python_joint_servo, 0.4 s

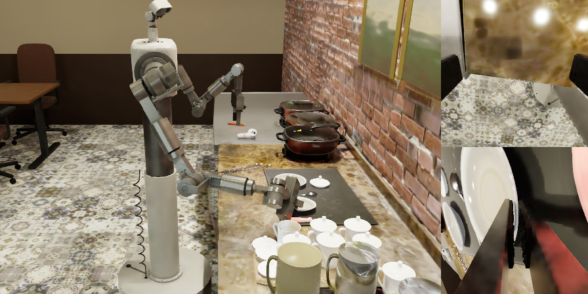R joints 118 -69 -69 -55 54 83 4, 560 -429 39, 44 58 -68, -41 -55 -73, 4. L joints -118 -89 106 -107 -12 135 -22, 472 415 187, -3 0 -100, 0 -100 0, 94. Torso joints 371. Base. Head -25 49. Camera -23 -2005 922, 15 93 -34, 99 -16 0
right.servo_j([2.063, -1.203, -1.202, -0.952, 0.942, 1.449, 0.073])
right.gripper.move(0.004)
left.servo_j([-2.060, -1.548, 1.846, -1.865, -0.215, 2.352, -0.380])
left.gripper.move(0.094)
torso.move(0.371)
base.move(0.000, 0.000, 0.000)
head.move(-0.437, 0.848)

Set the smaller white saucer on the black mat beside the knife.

right.servo_j([2.061, -1.205, -1.202, -0.954, 0.944, 1.446, 0.082])
right.gripper.move(0.023)
head.move(-0.434, 0.848)
